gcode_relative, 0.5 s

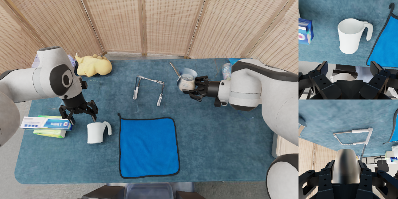R 601 -153 144, 27 84 -47, -94 33 4, 41. L 389 310 173, -51 -12 -85, 24 -97 -1, 85. Camera 241 -3 866, 36 4 -93, 7 -100 -2

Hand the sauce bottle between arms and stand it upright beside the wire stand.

T1 G91 G1 X0.4 Y-0.6 Z-63.4 A0.4 B-0.2 C0.2 S1.6
T2 G91 G1 X-4.6 Y-1.4 Z-33.5 A0.4 B0.0 C0.0 S84.7
